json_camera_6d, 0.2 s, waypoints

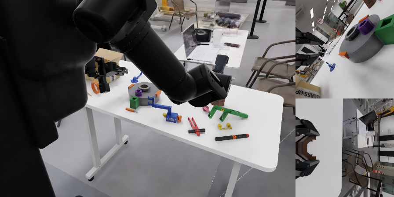R 363 -64 1112, 42 3 91, 88 25 -41, 60. L -129 -142 1186, 66 4 75, -73 26 63, 23. Camera 631, -1 -85 -52
{"right": {"position": [0.363, -0.064, 1.112], "rotation": [0.235, -0.969, -0.078, 0.876, 0.246, -0.415], "gripper": 0.060}, "left": {"position": [-0.129, -0.142, 1.186], "rotation": [0.173, 0.964, -0.201, -0.734, 0.262, 0.626], "gripper": 0.023}}

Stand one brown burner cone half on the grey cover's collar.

{"right": {"position": [0.364, -0.087, 1.098], "rotation": [0.231, -0.969, -0.087, 0.881, 0.246, -0.403], "gripper": 0.019}, "left": {"position": [-0.130, -0.142, 1.186], "rotation": [0.173, 0.964, -0.200, -0.734, 0.262, 0.626], "gripper": 0.022}}
